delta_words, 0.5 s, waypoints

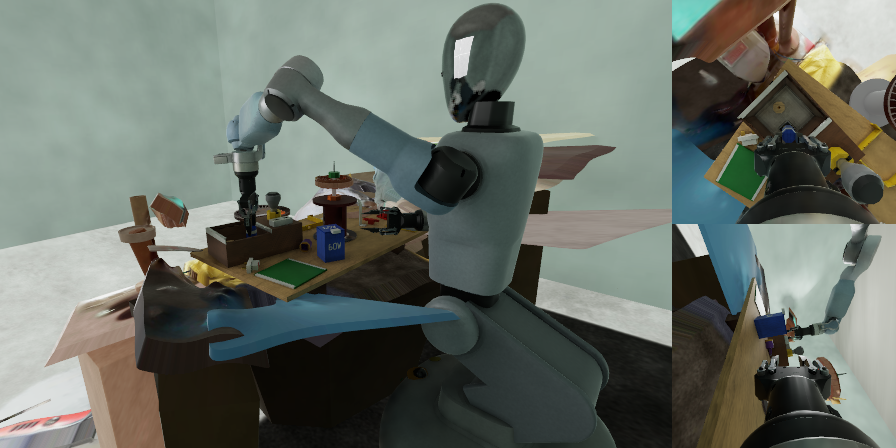R 88 347 1167, -99 -3 -11, 1 -99 17, 47. L -267 356 1101, 0 100 1, 9 -1 100, 30. Camera 1052, 0 29 96, 100 1 0

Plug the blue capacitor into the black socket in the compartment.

R near 1 tipaway 0 open 1 L down 12 tipaway 0 close 30
